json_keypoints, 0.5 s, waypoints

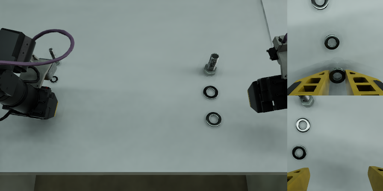R 306 -279 120, 39 9 -92, 19 -98 -1, 69. L 314 213 27, 19 -17 -97, -20 -97 13, 19. Camera 3 -4 719, 45 -1 -89, 0 -100 1
{"right": {"points": [259.2, -289.3, 230.2, 297.9, -235.1, 120.9, 314.9, -322.9, 119.9]}, "left": {"points": [291.4, 233.8, 143.4, 310.4, 194.8, 29.9, 318.3, 232.2, 24.9]}}

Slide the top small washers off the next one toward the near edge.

{"right": {"points": [254.8, -291.5, 222.3, 289.5, -238.3, 111.1, 309.2, -325.5, 111.5]}, "left": {"points": [283.0, 229.2, 139.2, 300.9, 192.9, 25.2, 308.4, 223.6, 21.0]}}
